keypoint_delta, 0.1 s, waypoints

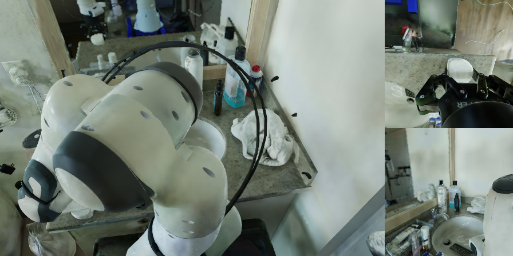R -352 842 421, 2 100 -2, -98 1 -20, 68. Camera 867, 0 74 67, 100 0 0

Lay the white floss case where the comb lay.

R493510505459502495536500512
